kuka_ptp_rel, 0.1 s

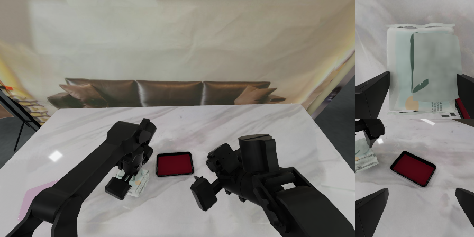R joints 12 78 64 -33 -16 -17, 358 -98 206, 59 41 -70, 57 -82 0, 85. L joints -15 120 104 -78 -15 -85, 387 159 99, 0 26 -97, 93 -36 -9, 74. Camera 157 -10 617, 71 0 -70, -1 -100 -1

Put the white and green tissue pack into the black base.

R: GRIP(86.0)
L: PTP_REL {A1 -0.05, A2 0.48, A3 1.30, A4 0.00, A5 1.13, A6 5.53}
L: GRIP(69.4)
